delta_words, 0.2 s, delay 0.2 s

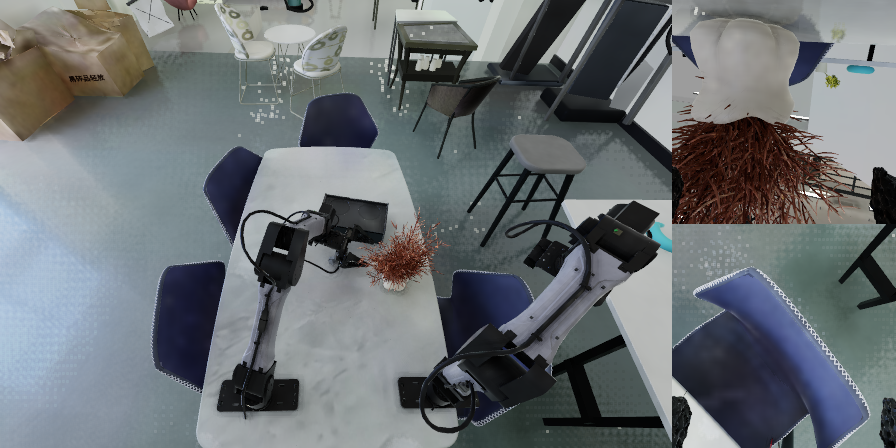R 498 543 307, 36 89 28, 68 -5 -73, 93. L 118 758 509, 94 20 -28, 28 5 96, 93. Camera 843, 2 77 64, 100 -2 0

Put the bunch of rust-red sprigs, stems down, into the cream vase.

R tipaway 0 open 1 L left 3 up 17 tipaway 3 ccw 1 tipleft 1 open 1
